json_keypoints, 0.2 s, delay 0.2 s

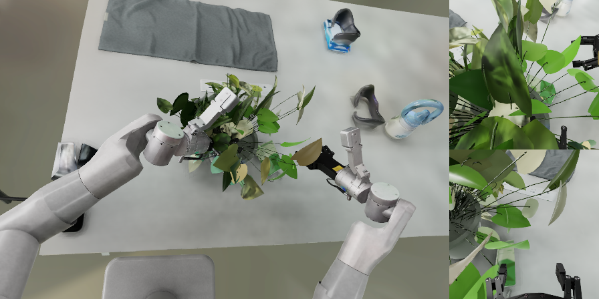R 465 -443 162, 77 30 -57, 37 -93 1, 70. L 484 -200 187, 33 -76 -56, -81 -53 24, 4. Camera 153 -17 874, 39 -20 -90, -6 -98 19
{"right": {"points": [372.8, -478.6, 229.6, 448.4, -401.1, 161.0, 481.7, -484.6, 162.2]}, "left": {"points": [444.5, -109.0, 254.4, 474.5, -206.4, 190.0, 493.9, -193.6, 184.1]}}

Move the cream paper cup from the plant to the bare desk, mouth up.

{"left": {"points": [458.9, -82.9, 264.2, 484.9, -175.5, 191.8, 502.2, -166.0, 188.6]}}
